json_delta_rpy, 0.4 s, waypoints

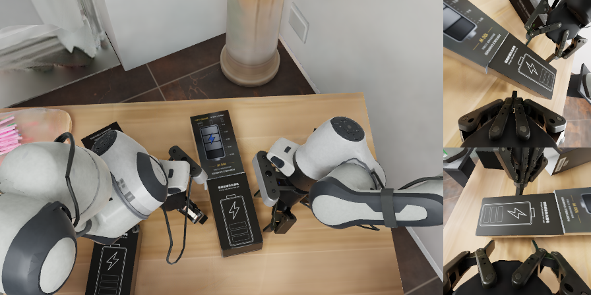R 427 -113 31, -15 43 -89, 98 19 -7, 87. L 416 31 37, -14 -52 -84, -72 -52 45, 0. Camera -31 -9 1274, 46 -1 -89, -2 -100 0

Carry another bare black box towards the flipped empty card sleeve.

{"right": {"position": {"x": 8.0, "y": -5.3, "z": 7.6}, "rotation": {"roll": -0.1, "pitch": -3.2, "yaw": -0.1}}, "left": {"position": {"x": -5.2, "y": 5.8, "z": 6.3}, "rotation": {"roll": 1.8, "pitch": -1.7, "yaw": -0.1}}}
